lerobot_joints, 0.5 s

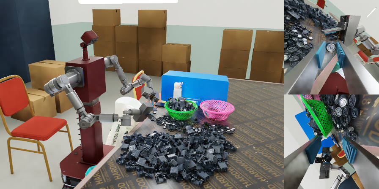R joints -60 92 80 -66 69 64 44, 530 15 100, 32 89 -33, -53 -12 -84, 43. L joints -111 -83 114 -104 -61 62 8, 491 80 135, 33 -89 -32, -73 -46 51, 23. Camera 1034 -1616 863, -32 88 -34, 94 34 0
{"right_j1.pos": -60.1, "right_j2.pos": 91.9, "right_j3.pos": 79.9, "right_j4.pos": -65.6, "right_j5.pos": 69.0, "right_j6.pos": 64.3, "right_j7.pos": 43.6, "right_grip.pos": 59, "left_j1.pos": -110.6, "left_j2.pos": -83.3, "left_j3.pos": 113.9, "left_j4.pos": -103.5, "left_j5.pos": -60.8, "left_j6.pos": 61.9, "left_j7.pos": 7.6, "left_grip.pos": 31}

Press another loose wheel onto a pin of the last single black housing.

{"right_j1.pos": -54.4, "right_j2.pos": 92.3, "right_j3.pos": 67.7, "right_j4.pos": -67.3, "right_j5.pos": 43.0, "right_j6.pos": 44.8, "right_j7.pos": 25.7, "right_grip.pos": 63, "left_j1.pos": -121.8, "left_j2.pos": -76.3, "left_j3.pos": 126.4, "left_j4.pos": -114.3, "left_j5.pos": -48.2, "left_j6.pos": 69.1, "left_j7.pos": 24.5, "left_grip.pos": 0}
